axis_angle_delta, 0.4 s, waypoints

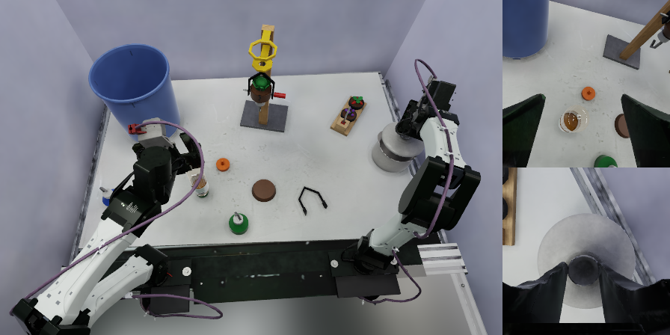R 375 -492 149, 56 -31 -77, -48 -87 0, 38. L 272 200 274, 95 -8 -29, 0 -96 27, 91. Camera -158 35 957, 47 -2 -88, -5 -100 0

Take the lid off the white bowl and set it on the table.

right position: -0.6 1.6 3.6; rotation: -0.30 -0.82 0.49 2.1; gripper: 0.0
left position: 0.0 0.0 0.0
